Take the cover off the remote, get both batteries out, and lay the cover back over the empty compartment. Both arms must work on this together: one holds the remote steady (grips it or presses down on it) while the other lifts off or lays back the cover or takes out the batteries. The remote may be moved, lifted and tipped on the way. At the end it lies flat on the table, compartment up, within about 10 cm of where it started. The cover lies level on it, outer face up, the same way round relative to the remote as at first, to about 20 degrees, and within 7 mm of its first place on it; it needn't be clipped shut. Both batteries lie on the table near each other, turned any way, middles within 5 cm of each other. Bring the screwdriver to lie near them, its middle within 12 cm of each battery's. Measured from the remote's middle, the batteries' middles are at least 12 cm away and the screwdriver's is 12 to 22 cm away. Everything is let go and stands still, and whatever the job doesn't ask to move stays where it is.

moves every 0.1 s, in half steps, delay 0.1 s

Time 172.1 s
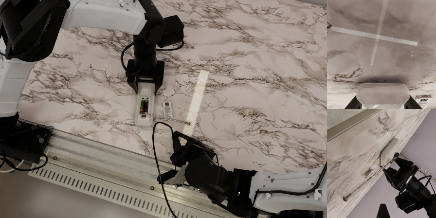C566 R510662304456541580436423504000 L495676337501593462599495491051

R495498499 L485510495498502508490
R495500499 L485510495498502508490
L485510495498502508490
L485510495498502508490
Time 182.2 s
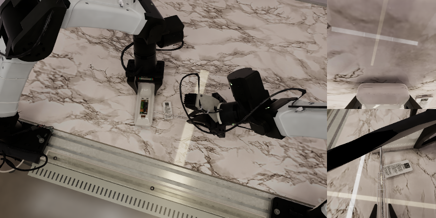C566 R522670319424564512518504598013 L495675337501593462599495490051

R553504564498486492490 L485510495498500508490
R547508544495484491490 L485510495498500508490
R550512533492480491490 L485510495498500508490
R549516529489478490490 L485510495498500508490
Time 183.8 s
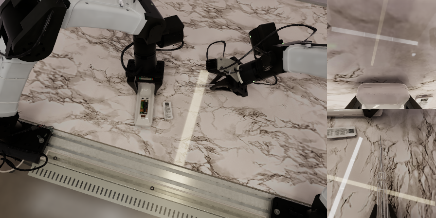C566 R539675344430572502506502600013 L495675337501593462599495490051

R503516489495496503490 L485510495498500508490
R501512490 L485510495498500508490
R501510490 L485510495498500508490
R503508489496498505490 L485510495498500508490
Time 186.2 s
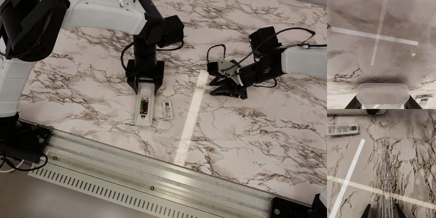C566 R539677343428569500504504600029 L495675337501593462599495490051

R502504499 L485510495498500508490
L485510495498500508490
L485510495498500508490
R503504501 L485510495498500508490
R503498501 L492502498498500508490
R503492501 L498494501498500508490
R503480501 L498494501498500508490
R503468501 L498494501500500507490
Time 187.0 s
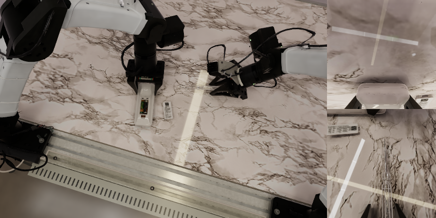C566 R539677343428569500504504600029 L495676337500592461599496490051

R500452500 L498494501500500504514
R495434503 L498494501
R465428500505500497500 L498494501496500505500
R436422498510500497500 L500494500488500503489
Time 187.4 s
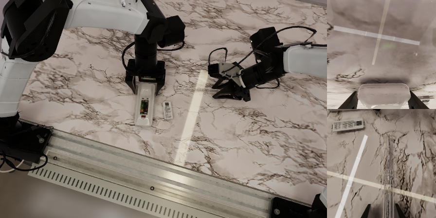C566 R542676339433574496506510599029 L495676337498592461599498490063

R407424496513498495510 L502494499483500503488
R395430492512498493510 L499494498480500502492
R413442502511502496506 L492494498481498504500
R417444509513506495506 L492494498486498504500
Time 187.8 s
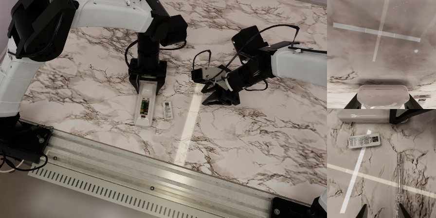C566 R530674331440580492502511599039 L496675337498590456599497489052

R412438512514508496506 L492494498492498502500
R415434517516506500500 L492494498494498501500
R403428513516504500505 L493496500
R399430510516504500505 L493496500
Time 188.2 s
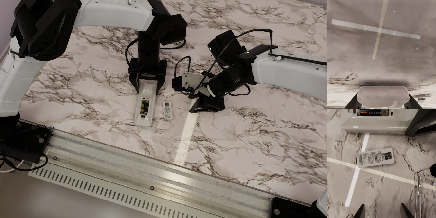C566 R521674327448585493503510599046 L496675337498589454599497489052

R409432514514506501500 L493496500
R402440506512504500506 L495496499497498502478
R404452503508506498506 L495496499499498503478
R422462509507506500500 L495496499499498503479
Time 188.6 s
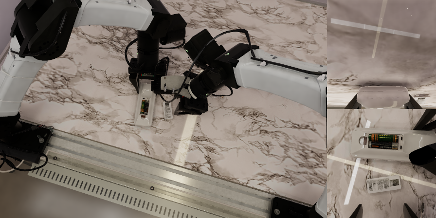C566 R510668325454589497504506600054 L496675337498588453599496490051

R422474506505504501500 L495496499499498503479
R431480508503504501500 L495496499499500503479
R436476517505504504500 L495496499
R435476520505504509500 L496496498
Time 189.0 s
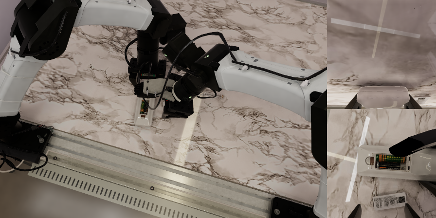C566 R503669324460591497505506600054 L496675337498588453599497490051

R436478514506502510500 L496496498
R439478519504502511500 L496496498
R440480521505500513500 L496498498
R443478522506500515500 L496498498
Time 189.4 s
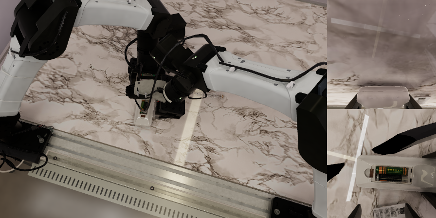C566 R499671323462592497506506600054 L496675337498588453599497490051

R444476523506500515500 L499500498
R444474523506500515500
R441474523507500517500 L501504497
R445476521506500518500 L499508498
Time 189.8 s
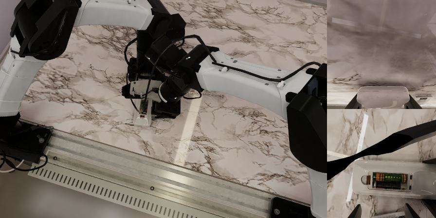C566 R497672324462593497506506600054 L496675337497588453599498490051

R450474518506500518500 L502510499
R449470520506500518500 L501512497
R452466521508498518500 L502512499
R452464521508498518500 L502512499
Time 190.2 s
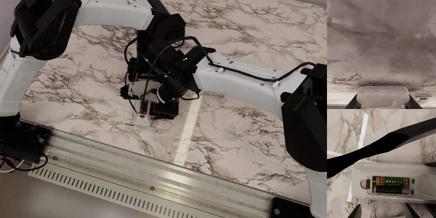C566 R497673324463593497507506600054 L496675337497588453599498490051

R454466520508498518500 L502512499
R454466520508498518500 L501512497
R459470517507498517500 L502512499
R469478511504498514500 L502512499
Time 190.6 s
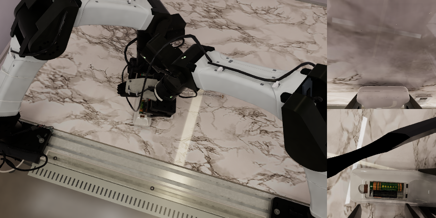C566 R493670326459591500506503600054 L496675337497588453599498490051

R481490504501498509500 L502512499
R491498501 L502512499
L502512499
L502512499
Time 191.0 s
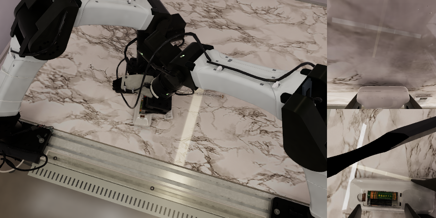C566 R491669326456590500505503600054 L496675337497588452599497490051

L500512500
L500512500
L500512500
L502512499
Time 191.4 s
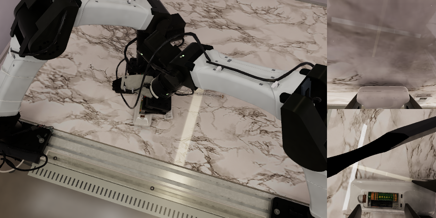C566 R490669326456590499505503600054 L496675337498588452599497490051

L500512500
R500504500499504498500 L500512500
R497508499499506498500 L500512500
R496514500500510500500 L500512500
R493522500502512499500 L500510500
R495526499501512497500 L500512500
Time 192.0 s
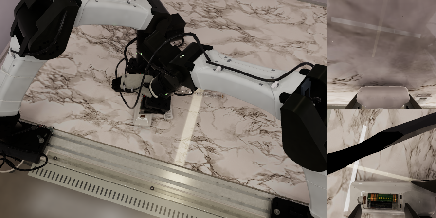C566 R489668327454589501508504600054 L496675337498588452599497490051

R501534495500510496500 L500512500
R510540494499506494500 L500510500
R516544495499504491500 L500512500
R518542494499504491500 L500512500
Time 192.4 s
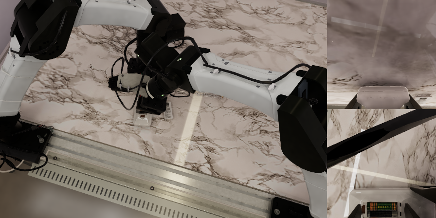C566 R487669327453588502511503599054 L496675337498588452599497490051

R518540494499504491500 L500512500
R518536492499502491500 L500512500
R517532493499502491500 L502510499
R517530493499502491500 L502510499
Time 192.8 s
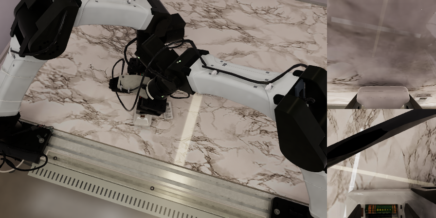C566 R487671327453588503511503599054 L496675337498588452599497490051

R518530492499502491500 L500512500
R518530492498502492495 L500512500
R518528492498502492495 L500512500
R517524493498502492492 L500512500
R513518495499502494492 L500512500
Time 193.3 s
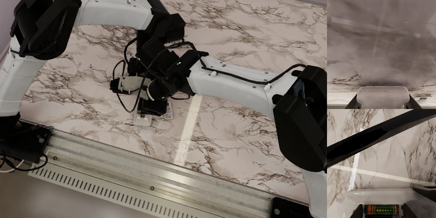C566 R488672327453588503512503599048 L496675337498588452599497490051

R514518492498502492492 L502510499
R515518489496500493492 L500510500
R512514493496500493492 L502510499
R512512493496500493492 L501510497
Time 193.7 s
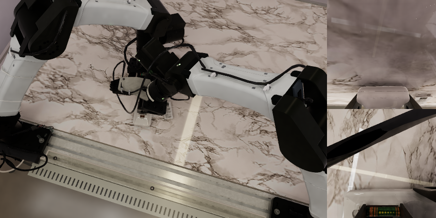C566 R488672327453588504512502599041 L496675337498588452599497489051

R512514493496500493495 L500510500
R512514493496500493495 L500510500
R512508493496500493506 L502510499
R510502494496500493500 L500510500
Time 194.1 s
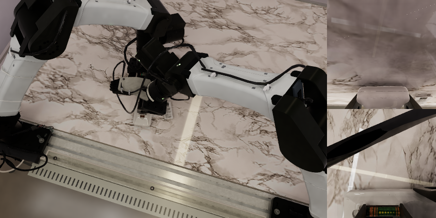C566 R488672327453588504512502599041 L496675337498588452599497489051

R510488494497500495500 L500510500
R509474495 L502510499
R509462495 L502510499
R511450496 L500510500
R510452497 L500510500
R507452500 L498510501
R505454501 L498510501
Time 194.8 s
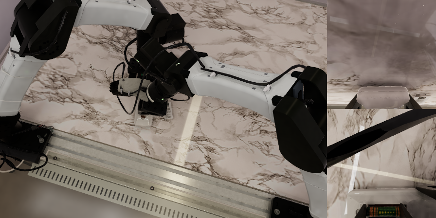C566 R489672326456590502511503599041 L496675337499587451600496491051

R503454501 L497510502
R503454501 L497510502
R503454501 L497510502
R501456502 L497510502
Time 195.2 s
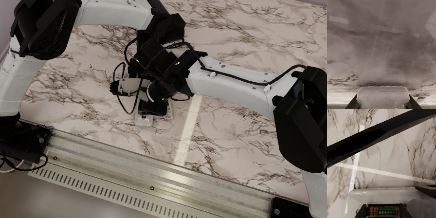C566 R489672325457590501512504599041 L496675337499587451600496492051

R500460504 L497510502
R492468510504500507500 L497510502
R479472519509500511500 L497510502
R475472524511500515500 L497510502
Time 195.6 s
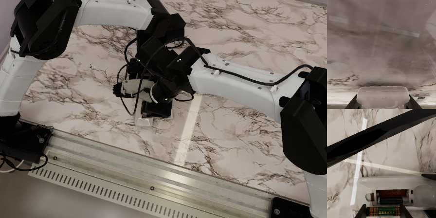C566 R492670323461592498512507599041 L496675337499587451600496492051

R478476522510500513500 L497510502
R482482517507500512500 L497510502
R486490513505500509500 L497510502
R491496508503500505500 L497510502
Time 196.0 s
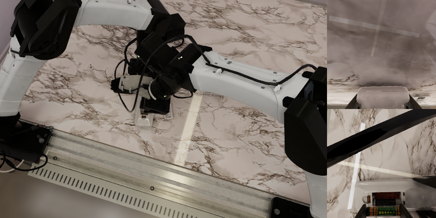C566 R490667326457590502512503599041 L496675337499587451600496492051

R494500501 L497510502
R496500498 L497510502
R498502497 L497510502
R500502496 L497510502
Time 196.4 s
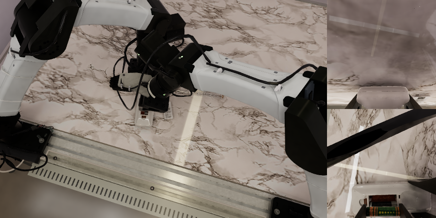C566 R489666326456590503512503599041 L496675337499587451600496491051

R500502496 L497510502
R500504496 L497510502
R500504496 L497510502
R500504496 L497510502
R501504497 L497510502
R501504497 L497510502
R501504497 L497510502
R501504497 L497510502
R502506496 L497510502
R502506496 L497510502
R530506492 L497510502
R556508486 L497510502
R586510480 L497510502
R600506485 L497510502
R596502495505498504500 L497510502
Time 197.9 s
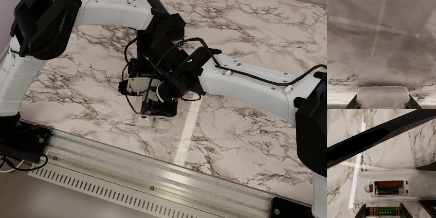C566 R499668323458591501513506599041 L496675337499587451600496491051

R566502498506496506500 L497510502
R565512497505496504500 L497510502
R569520495504494502500 L497510502
R587528491 L497510502
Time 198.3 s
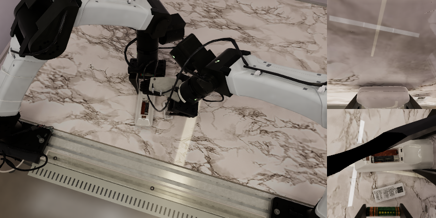C566 R510668322457590502514505599041 L496675337499587451600496491051

R571520495 L497510502
R567518496504496502500 L497510502
R559520493504494502500 L497510502
R562526487501494502500 L497510502
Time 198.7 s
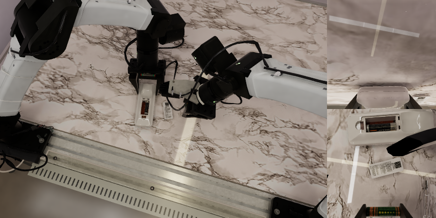C566 R521670322456590502514504599041 L496675337499587451600496491051

R559524491 L497510502
R543520491 L497510502
R531522489503494501500 L497510502
R522526490 L497510502
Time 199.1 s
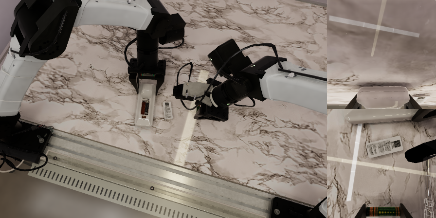C566 R528672322456590502514504599041 L496675337499587451600496491051

R519530489 L497510502
R520532491 L497510502
R517532490 L497510502
R515534489 L497510502
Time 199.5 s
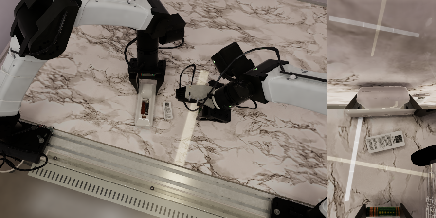C566 R529673322456590503513503599041 L496675337499587451600496491051

R512532488 L497510502
R512532488 L497510502
R514534487 L497510502
R514536485 L497510502
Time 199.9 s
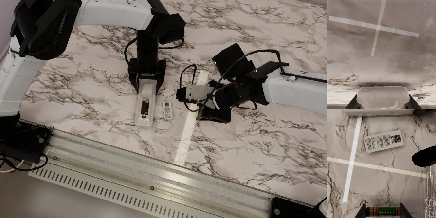C566 R529674323455589505512501599041 L496675337499587451600496491051

R514534485494500497500 L497510502
R514534485494500497516 L497510502
R516534484494500497516 L497510502
R516534484492498498512 L497510502
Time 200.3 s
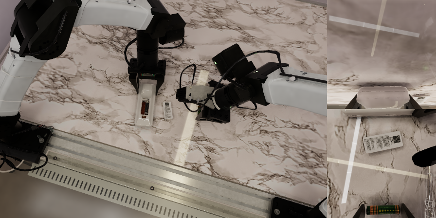C566 R529674323454589505512501599056 L496675337499587451600496491051

R514530485494500497500 L497510502
R508520490 L497510502
R503510494 L497510502
L497510502
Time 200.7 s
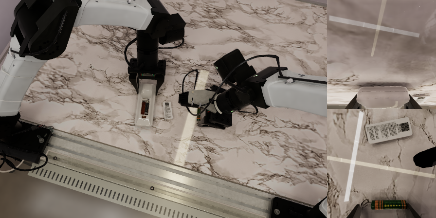C566 R531678321455589503513503599056 L496675337499587451600496491051

L497510502
L497510502
L497510502
L497510502
L497510502
L497510502
L497510502
L497510502
L497510502
L497510502
L497510502
L497510502
R502494499 L497510502
R502486499 L497510502
R502470499 L497510502
R500452500 L497510502
R480436502 L497510502
